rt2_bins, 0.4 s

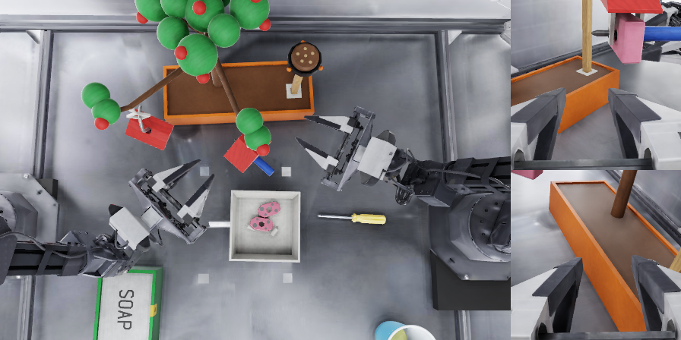R 175 -111 122, 43 89 -15, 89 -39 24, 36. L 93 75 142, 72 -70 3, -70 -71 2, 31. Camera -6 -5 883, 14 -2 -99, 0 -100 2

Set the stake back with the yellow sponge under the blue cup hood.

0 165 109 121 152 153 159 91 128 127 129 128 128 127 109
